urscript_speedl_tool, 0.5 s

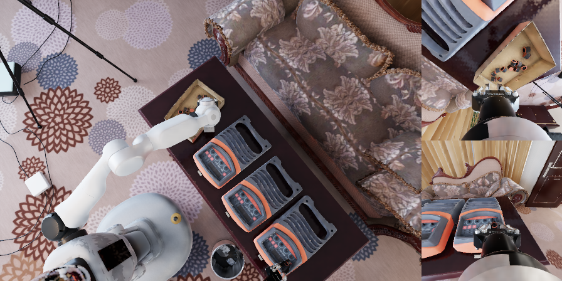R 327 1356 -259, 67 61 42, 53 0 -85, 21. L -15 1359 470, -3 87 50, -100 0 -5, 30. Camera 1447, 0 98 20, 100 0 0

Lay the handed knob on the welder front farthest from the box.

speedl(in_tool([0.001, -0.002, 0.001, 0.00, 0.00, 0.00]), a=5) # right
rq_move(165) # right
speedl(in_tool([0.019, 0.003, 0.069, 0.04, 0.00, 0.06]), a=5) # left
rq_move(177) # left
